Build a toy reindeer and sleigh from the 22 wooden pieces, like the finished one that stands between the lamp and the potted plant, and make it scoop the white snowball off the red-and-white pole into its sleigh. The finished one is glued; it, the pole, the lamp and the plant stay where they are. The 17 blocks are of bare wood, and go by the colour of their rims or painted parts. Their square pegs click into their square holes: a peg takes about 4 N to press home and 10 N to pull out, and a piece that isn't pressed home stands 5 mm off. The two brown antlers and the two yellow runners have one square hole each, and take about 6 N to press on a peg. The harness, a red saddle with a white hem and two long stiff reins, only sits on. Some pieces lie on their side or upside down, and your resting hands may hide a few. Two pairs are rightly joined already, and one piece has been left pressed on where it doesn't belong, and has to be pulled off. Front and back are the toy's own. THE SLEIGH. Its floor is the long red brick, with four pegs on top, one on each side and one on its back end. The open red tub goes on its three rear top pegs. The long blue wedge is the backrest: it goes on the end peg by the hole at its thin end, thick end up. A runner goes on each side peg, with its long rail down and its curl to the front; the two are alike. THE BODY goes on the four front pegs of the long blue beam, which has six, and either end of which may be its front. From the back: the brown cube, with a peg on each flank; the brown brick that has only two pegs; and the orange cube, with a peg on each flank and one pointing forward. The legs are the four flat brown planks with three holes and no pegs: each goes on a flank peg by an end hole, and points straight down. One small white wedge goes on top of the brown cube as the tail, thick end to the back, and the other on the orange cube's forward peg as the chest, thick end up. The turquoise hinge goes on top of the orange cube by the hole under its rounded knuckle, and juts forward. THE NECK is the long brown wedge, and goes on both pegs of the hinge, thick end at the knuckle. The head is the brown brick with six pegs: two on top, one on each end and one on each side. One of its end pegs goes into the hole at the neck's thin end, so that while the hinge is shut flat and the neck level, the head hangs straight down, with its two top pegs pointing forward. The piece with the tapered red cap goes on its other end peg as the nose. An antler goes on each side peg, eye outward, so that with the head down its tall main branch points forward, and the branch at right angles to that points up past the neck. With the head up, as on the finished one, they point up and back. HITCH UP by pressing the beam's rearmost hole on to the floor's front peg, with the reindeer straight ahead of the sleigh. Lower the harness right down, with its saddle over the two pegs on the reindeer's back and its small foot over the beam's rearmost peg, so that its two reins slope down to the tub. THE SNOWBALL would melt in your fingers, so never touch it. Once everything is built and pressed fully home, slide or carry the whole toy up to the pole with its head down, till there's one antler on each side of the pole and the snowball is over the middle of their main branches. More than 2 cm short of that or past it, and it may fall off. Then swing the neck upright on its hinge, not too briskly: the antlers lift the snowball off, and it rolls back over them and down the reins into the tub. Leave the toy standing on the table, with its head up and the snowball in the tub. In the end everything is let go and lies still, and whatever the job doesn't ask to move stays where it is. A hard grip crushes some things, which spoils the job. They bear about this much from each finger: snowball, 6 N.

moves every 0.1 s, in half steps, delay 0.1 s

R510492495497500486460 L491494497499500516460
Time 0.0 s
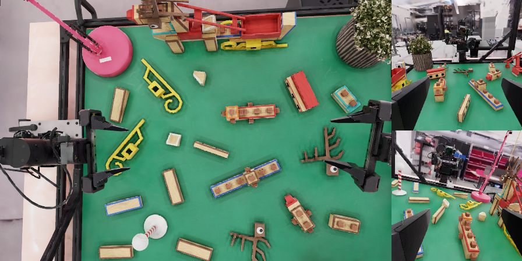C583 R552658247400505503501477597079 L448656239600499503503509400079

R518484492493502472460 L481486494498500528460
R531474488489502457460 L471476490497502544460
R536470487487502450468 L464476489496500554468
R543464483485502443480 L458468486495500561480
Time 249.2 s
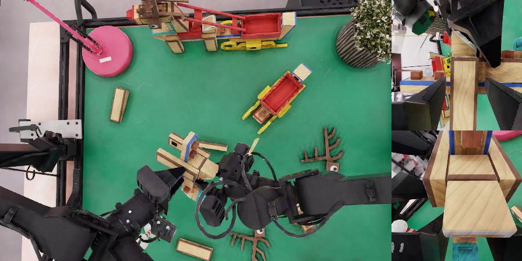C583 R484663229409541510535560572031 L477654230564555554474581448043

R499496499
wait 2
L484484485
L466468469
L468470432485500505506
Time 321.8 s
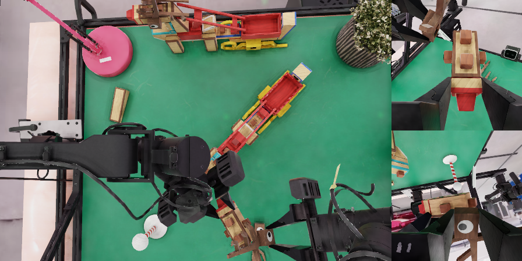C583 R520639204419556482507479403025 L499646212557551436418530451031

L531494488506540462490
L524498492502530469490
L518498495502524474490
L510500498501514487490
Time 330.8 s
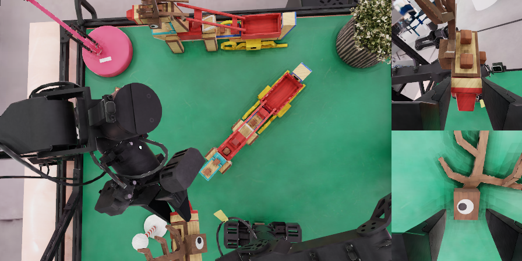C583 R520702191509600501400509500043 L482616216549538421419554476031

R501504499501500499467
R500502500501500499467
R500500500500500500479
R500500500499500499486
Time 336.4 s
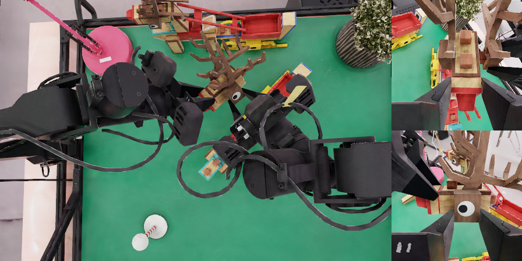C583 R505632266439554558571505570025 L495633264578559518555448435031

R496506507
R497506509499498501490
R499508507
R499508507500498503490
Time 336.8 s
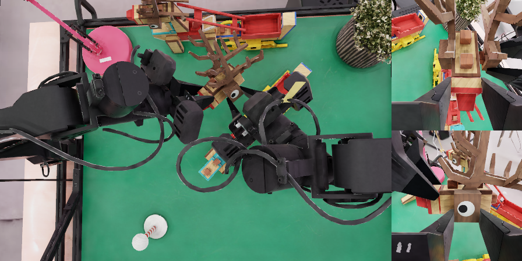C583 R505632268438554557571506571025 L494633265577560520556449435031

R496508507
R495508509 L503498497
R495506509 L503496497
R495508509 L503496494
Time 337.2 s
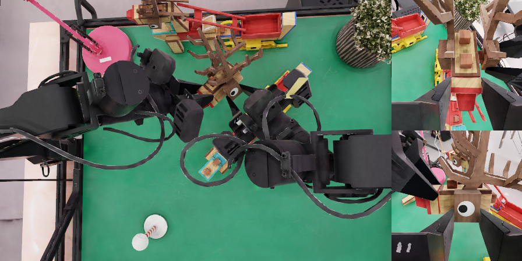C583 R504633269437553557570506571025 L494634266577561521557449436031

R495510509500498500490 L503496494
R495510509 L503494494
R495510509 L505494491
R500500500 L503496494
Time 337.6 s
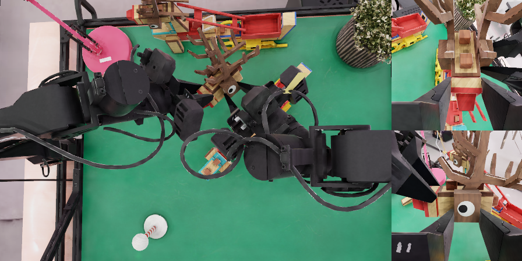C583 R503635270436552556569506572025 L494634266577561521558449436031

R500500500 L503494494
R499500501 L503494494
L501494496
R500502503500500503490 L503496494
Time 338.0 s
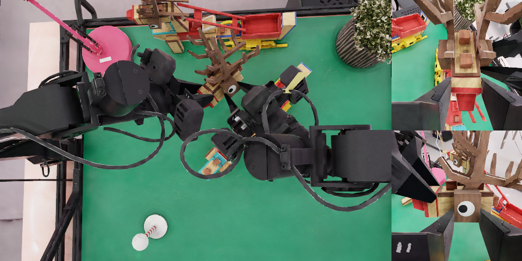C583 R503634270436552556569506572025 L494634266577561520557449436031

R499506504 L503496497
R497506506 L501496496
R497506506499498499490 L503496494
R503496497500502497490 L503494494
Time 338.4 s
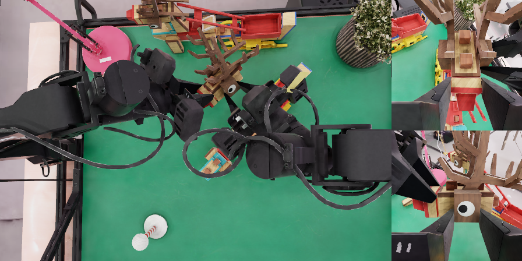C583 R503635270435551556568507573025 L494634266577561521558449436031

R506486484498506496490 L503494494
R504490487497506497490 L504494493
L503498497
hold
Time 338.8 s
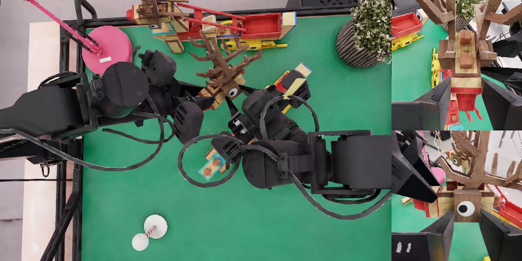C583 R504633268438553557570506571025 L495633265578560519555448435031

hold
hold
L500500500500500500514
L500500500500500500514
L500500500500500500511
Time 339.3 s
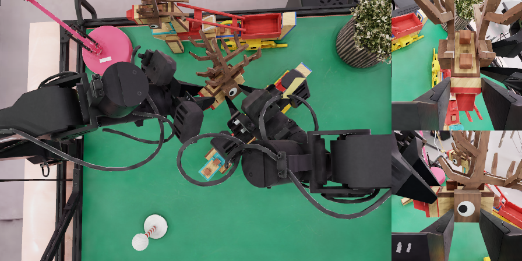C583 R504633269438553557570506571025 L495633264578559518555448435037

L497502503
hold
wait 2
L477484495
L456466492
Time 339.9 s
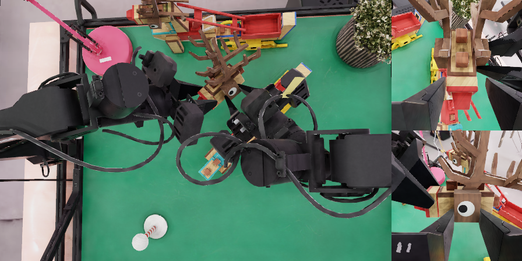C583 R504634269438553557570506571025 L494632264578559518555448435043

L427488503498494511506
L409524516494490524506
L405570526490486534500
L410594529490486537500
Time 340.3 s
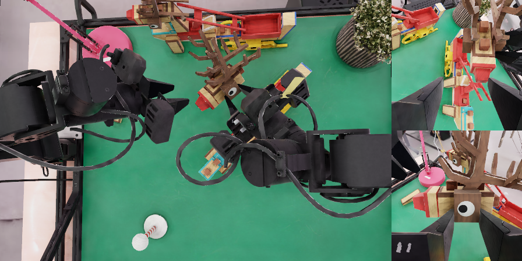C583 R504634269438553557570506571025 L480633266570568520563452439048

L413608526489486539500
L413606520487486537500
L408604513486484536500
L405602508486484536500
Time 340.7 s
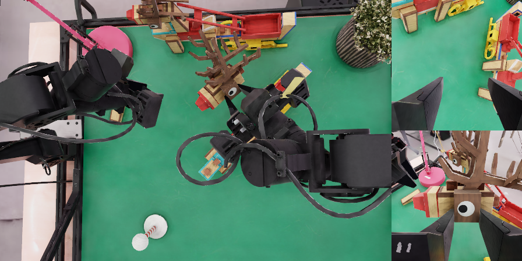C583 R504634269438553557570506571025 L462654271548585520580467450049

L402598499483484536500
L402596494483486536500
L400592484481486535500
L402590480480486533500
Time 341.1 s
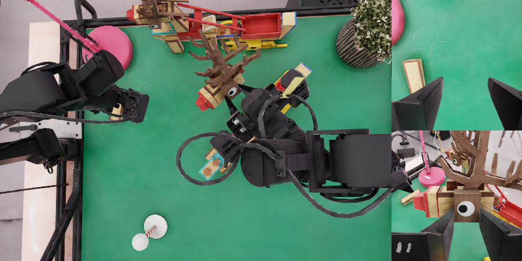C583 R504634269438553557570506571025 L443674271524596513591483461049

L413578476483488528500
L423568475484490523500
L445556479488494516500
L461550486492494512500
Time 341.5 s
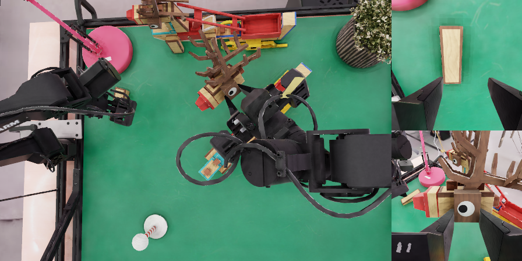C583 R504634269438553557570506571025 L426689266505600503595496470049

L483528492496498504500
L496510496
hold
hold
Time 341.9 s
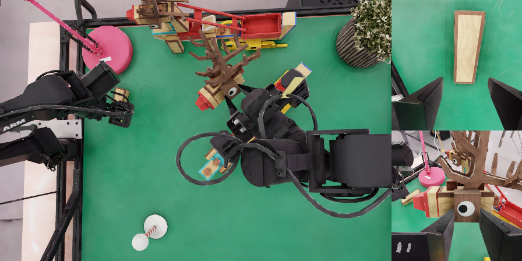C583 R504634269438553557570506571025 L423694265501600500596499472049

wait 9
L500516500
L500532500501502501500
L500540500
L501538499
L500532500
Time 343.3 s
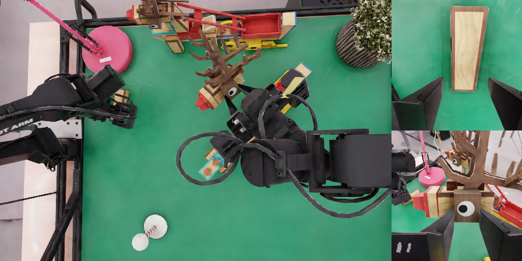C583 R504634269438553557570506571025 L423700265501600500596499471049

L500524500
L499514501
L499506501
L500502500500500500468
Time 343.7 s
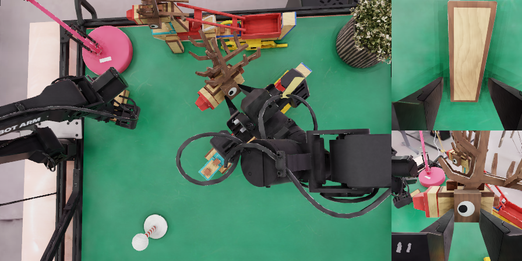C583 R504634269438553557570506571025 L423704265501600500596499471049

L500502500500500500468
L500502500500500500479
L499502499500500500487
L500500500500500500487
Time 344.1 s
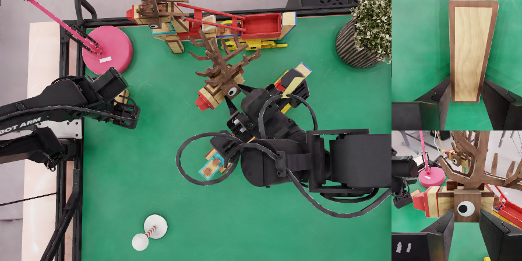C583 R504634269438553557570506571025 L423704265501600501596499471031

L500500500500500500487
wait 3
R482506484505486494490
R468514470509474487490
R450526448516458477490
R440534436520450472490
R435536423523444475490 L504476498
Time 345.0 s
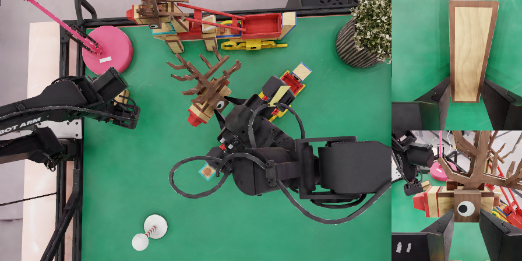C583 R497637261433556548554494584025 L423704265501600501596499471031

R436538419527440476490 L508452497497500497490
R442538416530438479490 L535436483487502488490
R444538413532438480490 L560432471475502480490
R449536411531438485490 L581426457467504474490
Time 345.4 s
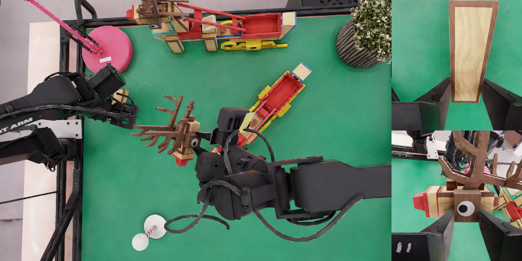C583 R484645245426561528513471595025 L427695263505600495595493470031

R451536411532440486490 L585424450462504473490
R459534418529446489490 L581422445459504473490
R468530426527452492490 L580420443458504475490
R477522443520462496490 L576416442458506477490
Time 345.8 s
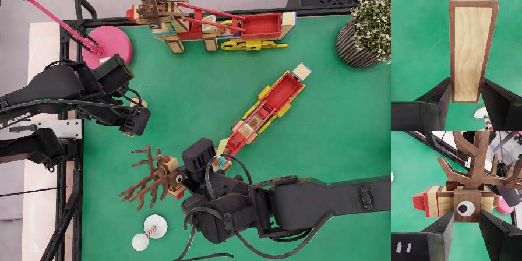C583 R476652228424564510472454584025 L443679253522592469591469473031

R483518454518468498490 L570412442458506477490
R491512475510484498490 L564412442460506479490
R497506492503494500490 L560414441460504479490
L552424444464504483490
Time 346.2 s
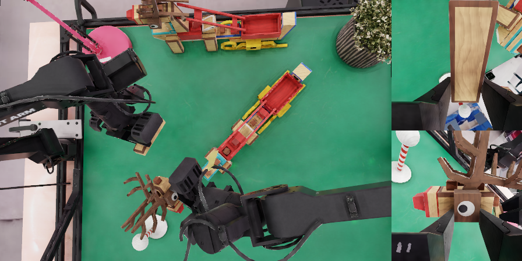C583 R473655220423564502457447573025 L457661242533575443584449481031

L545436449468504487490
L534460455477504492490
L528478458483504495490
L515492475491502497490
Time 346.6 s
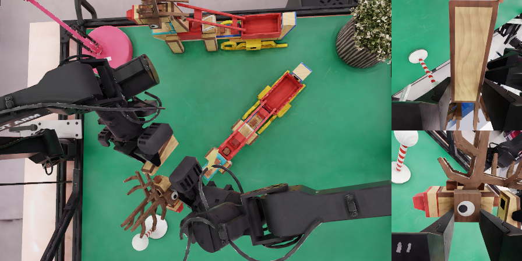C583 R473655220423564502458447574025 L465650232537560429579440490031

L505496491
hold
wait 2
L497496500501500499490
L496492499503502497490
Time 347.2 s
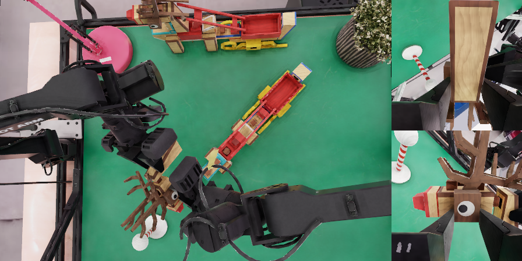C583 R473655220423564502458447574025 L466649230537558427579439492031

L496492499
L499498499
hold
L501500499
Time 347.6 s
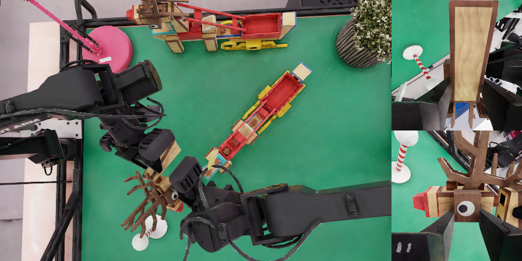C583 R473655220423564502458447574025 L466648230537558428578438490031

hold
L501502496
L501504496
L501504496
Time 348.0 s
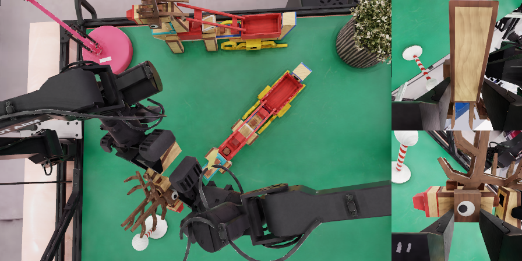C583 R473655220423564502458447574025 L466649230537558428578438490031

L503504494
L504504496
L503504494
L503504494
